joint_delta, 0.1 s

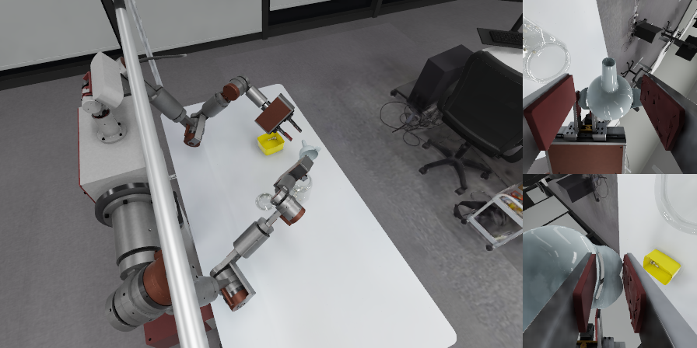R joints 124 -98 -102 -86 30 64 93, 590 4 250, 64 64 -43, -63 11 -77, 19. L joints -117 -93 120 -113 -27 80 -107, 602 111 313, 51 -68 -53, 64 -11 76, 50. Camera 171 -626 1180, 21 55 -81, 93 -36 0

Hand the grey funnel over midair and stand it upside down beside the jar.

R500498500500499500501486 L498498506515501489504499
